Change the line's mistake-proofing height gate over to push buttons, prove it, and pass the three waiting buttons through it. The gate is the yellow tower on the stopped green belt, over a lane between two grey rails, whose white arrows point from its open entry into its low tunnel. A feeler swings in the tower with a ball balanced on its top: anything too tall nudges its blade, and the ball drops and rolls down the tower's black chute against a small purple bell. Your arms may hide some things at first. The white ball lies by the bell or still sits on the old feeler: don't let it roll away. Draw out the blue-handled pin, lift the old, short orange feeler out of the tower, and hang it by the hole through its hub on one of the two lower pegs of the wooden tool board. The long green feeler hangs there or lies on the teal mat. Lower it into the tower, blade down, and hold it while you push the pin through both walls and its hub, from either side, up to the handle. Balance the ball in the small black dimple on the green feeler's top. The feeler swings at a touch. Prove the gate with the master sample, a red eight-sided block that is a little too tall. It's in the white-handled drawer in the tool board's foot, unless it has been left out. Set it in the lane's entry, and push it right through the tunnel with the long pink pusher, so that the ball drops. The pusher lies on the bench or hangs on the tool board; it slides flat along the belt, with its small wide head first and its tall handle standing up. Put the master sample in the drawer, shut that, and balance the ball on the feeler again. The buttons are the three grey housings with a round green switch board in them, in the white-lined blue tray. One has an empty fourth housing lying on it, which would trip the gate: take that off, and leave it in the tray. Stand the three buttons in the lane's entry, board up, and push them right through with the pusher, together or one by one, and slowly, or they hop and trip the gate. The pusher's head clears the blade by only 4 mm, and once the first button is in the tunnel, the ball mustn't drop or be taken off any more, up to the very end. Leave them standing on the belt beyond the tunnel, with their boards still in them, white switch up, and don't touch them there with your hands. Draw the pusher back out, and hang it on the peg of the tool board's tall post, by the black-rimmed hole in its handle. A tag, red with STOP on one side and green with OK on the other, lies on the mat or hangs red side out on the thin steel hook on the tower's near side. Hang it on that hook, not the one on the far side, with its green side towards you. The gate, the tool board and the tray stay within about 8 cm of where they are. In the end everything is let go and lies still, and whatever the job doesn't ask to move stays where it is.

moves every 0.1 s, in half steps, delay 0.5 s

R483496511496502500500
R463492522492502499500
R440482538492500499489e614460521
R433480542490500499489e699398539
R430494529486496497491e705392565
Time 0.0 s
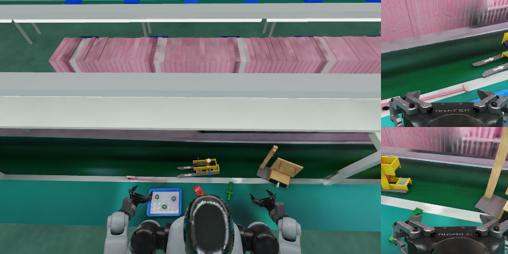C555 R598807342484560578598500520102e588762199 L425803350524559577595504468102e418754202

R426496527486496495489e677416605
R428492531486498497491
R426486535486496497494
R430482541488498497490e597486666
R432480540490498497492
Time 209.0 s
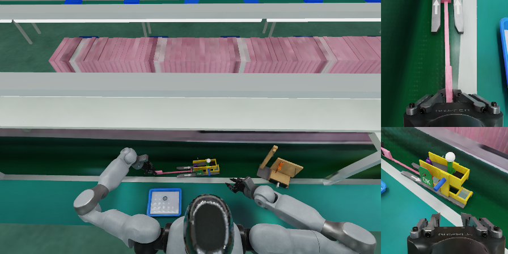C555 R552800356459574553579500562037e650716262 L435837387544590503507500400012e375738304

L520500501
L520500499
L520500499
L520500499
L520500499
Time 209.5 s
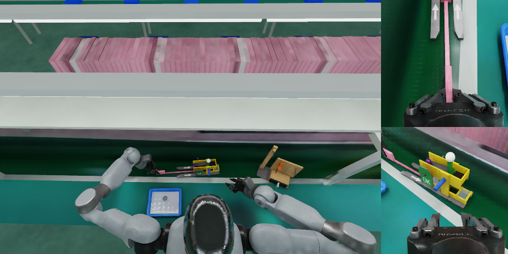C555 R552800356459574553579500562037e650716262 L440836387543590503507500400012e376739306

L520500501
L520500501
L520500501
L518500499
L520500499
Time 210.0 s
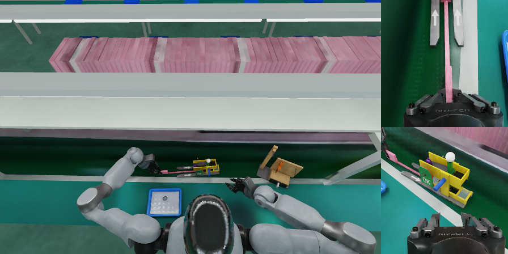C555 R552800356459574553579500562037e650716262 L444837387543590503507500400012e377740307

L520500499
L520500501
L520498501
L520498501
L520500499
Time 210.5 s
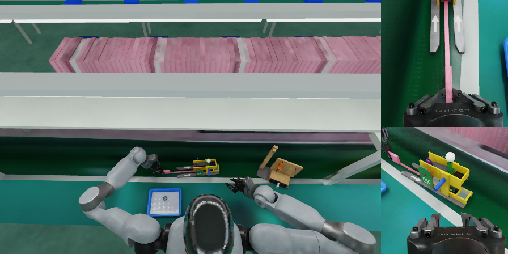C555 R552800356459574553579500562037e650716262 L449837388543590503507500400012e378741309

L520500499500500502490
L520500499
L520500501
L518500499
L518500501
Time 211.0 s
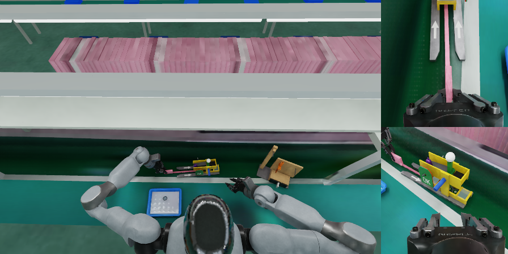C555 R552800356459574553579500562037e650716262 L453837388543590503507500400012e380742311

L520500499
L520500499500502502490
L518500499
L520500499
L518502499
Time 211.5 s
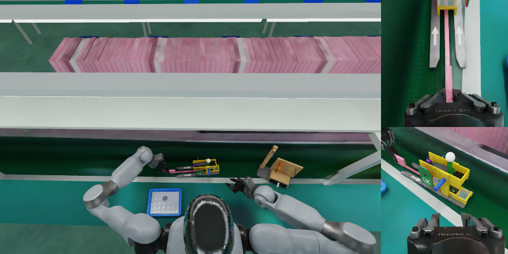C555 R552800356459574553579500562037e650716262 L458836388542591503507500400012e381744313

L520502499500500502490
L518500499
L522500499
L524500500
L530500500
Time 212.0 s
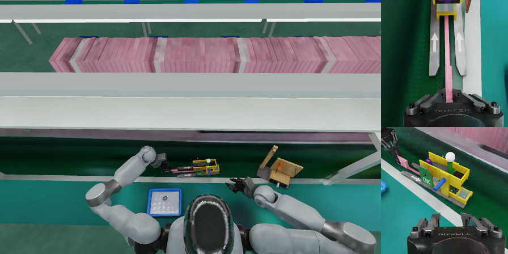C555 R552800356459574553579500562037e650716262 L463836389541591503506500400012e383745315

L530500500
L530500500
L530500500
L530500500
L530500500
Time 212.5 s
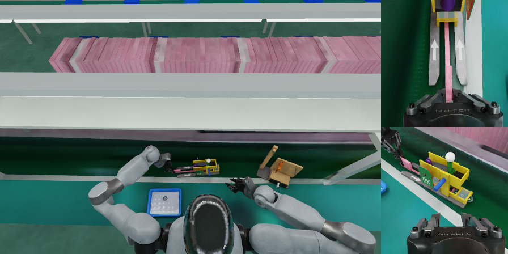C555 R552800356459574553579500562037e650716262 L468837389540591503507500400012e385746317

L528500502
L530500502
L528500502
L528500502
L514500501
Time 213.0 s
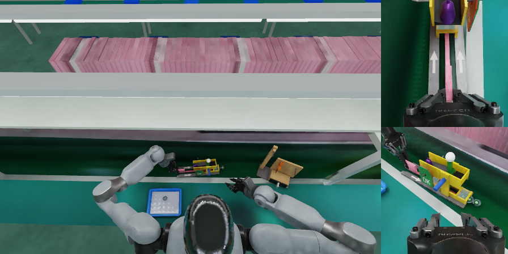C555 R552800356459574553579500562037e650716262 L476837389541591503507500400012e388749320

L514500501
L514500501
L518500501
L508500501
L506500502
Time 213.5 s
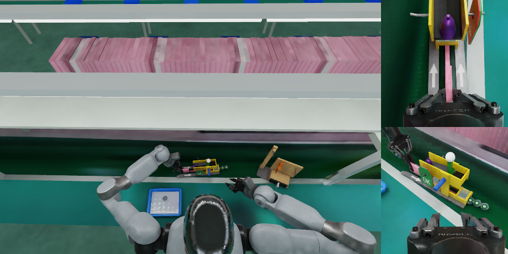C555 R552800356459574553579500562037e650716262 L483836390541591503506500400012e392750323

L508502501
L512502501e507490514
L512500501e505488514
L508500501
L506500500
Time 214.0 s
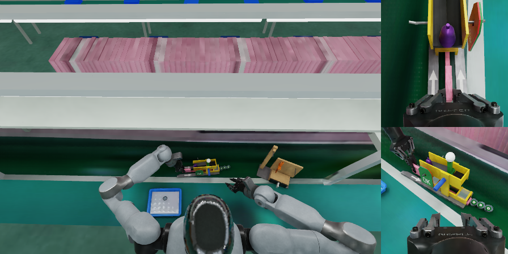C555 R552800356459574553579500562037e650716262 L485836390541591503506500400012e393751325

hold
hold
hold
L494500498
L490500501
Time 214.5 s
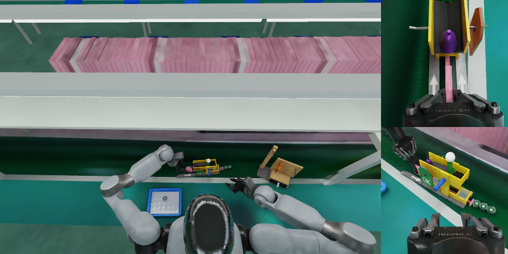C555 R552800356459574553579500562037e650716262 L488837390541591503506501400012e394750326

L486500501
L486500499
L482500499
L484500497
L482500497e490482499
L478500495e488480499
L470500498
L468500496500500502490
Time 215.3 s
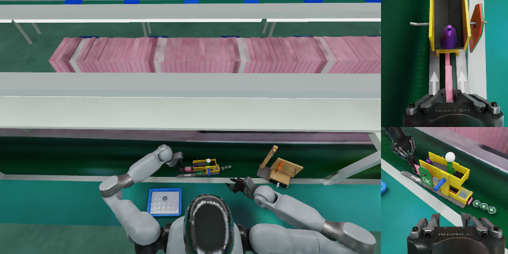C555 R552800356459574553579500562037e650716262 L485837390540591503506501400012e393749325

L468500496
L466500496
L464500496
L464502496
L466502494498502502490
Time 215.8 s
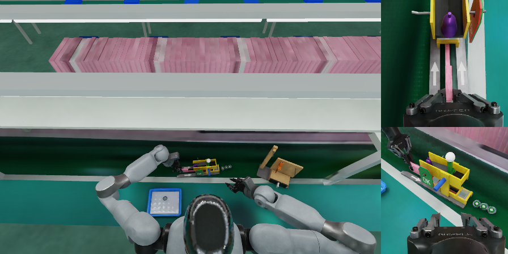C555 R552800356459574553579500562037e650716262 L478836390540592503507501400012e389745323

L466502494
L464502498
L460502499500498504490
L462502496
L464502496
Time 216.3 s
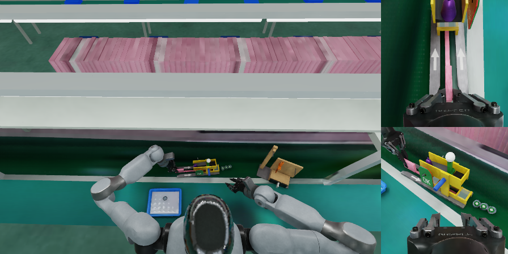C555 R552800356459574553579500562037e650716262 L470836389540592502506500400012e386743320

L454502495
L446504495
L431504494
L428502495
L424502495
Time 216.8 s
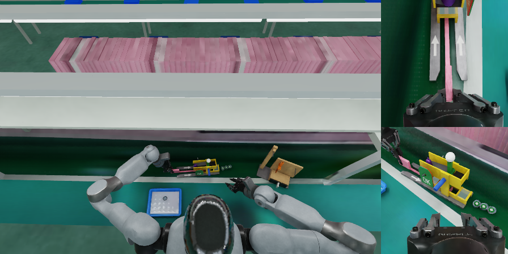C555 R552800356459574553579500562037e650716262 L462836389538592503506500400012e382740316

L426502495
L426502495
L424502495
L424502495
L424502495
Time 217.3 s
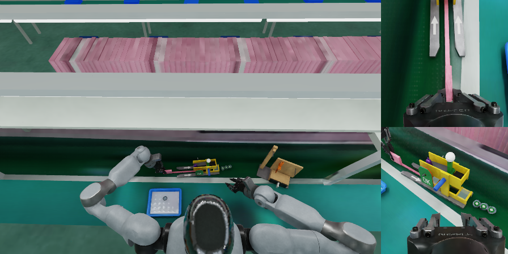C555 R552800356459574553579500562037e650716262 L447836388538592503506500400012e378737311

L426502495
L424500495
L424500495
L426500497
L454500499e497506488
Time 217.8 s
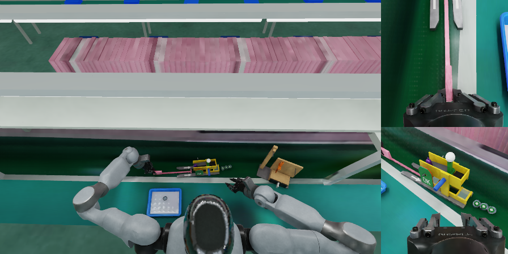C555 R552800356459574553579500562037e650716262 L430836387538592502506500400012e374734305

L460500499e497506490
L462500496
L458500497
L464500498
L474500498
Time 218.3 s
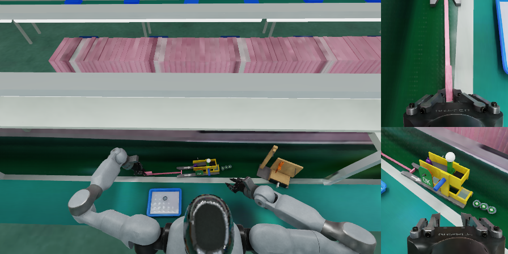C555 R552800356459574553579500562037e650716262 L413836386538592502506500400012e372732302

L476500498
L480500497
L482500499
L484500497
L484498497
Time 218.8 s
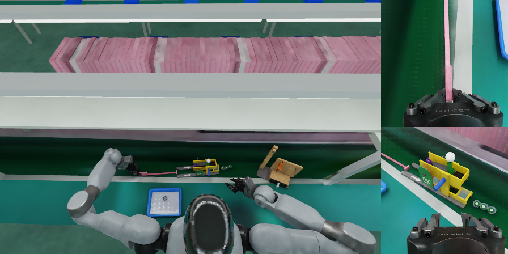C555 R552800356459574553579500562037e650716262 L406837385538592503506500400012e372732300

L484498497
L486500499
L490500501
L494500498
L498500498
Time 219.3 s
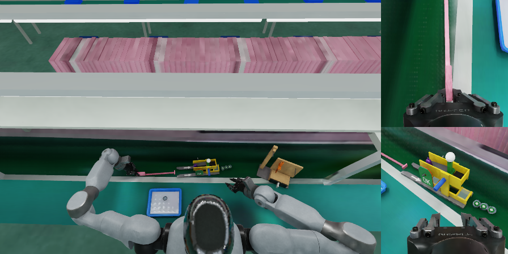C555 R552800356459574553579500562037e650716262 L402837385538592502506500400012e372732300

hold
hold
R500500498506496496500 L497480490500502498490
R498502498513492491500 L495462482500502494490
R495506492519488489500 L508456475501502492490
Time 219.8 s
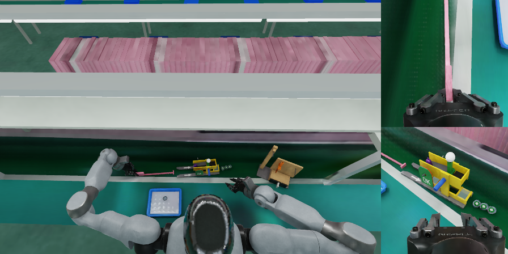C555 R552800356459574554578498562038e650716261 L401836384538592502506500400012e371730298

R493508488523486486500 L526462470501502492490
R493508486525486484506 L548474461501500492490
R491510487525486484506 L557480458
R493508488513492491500 L540490467
R495508488510492493500 L544490467500502496490
R496504494517490489500 L550488461500498496490
R497508490517490489500 L561484450500500496490
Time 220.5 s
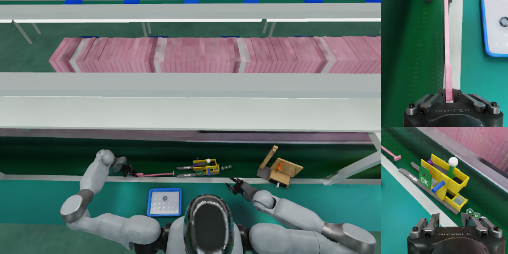C555 R552800357461566565569474568040e650716261 L405828378543590504507501400012e369726292

R493508488510492493500 L544490465
R497506492510494493500 L544492467498500496490
R498504496515492491500 L552488465500496496490
R495508492517490489500 L565484454500498494490
R497510492509494491500 L544490465
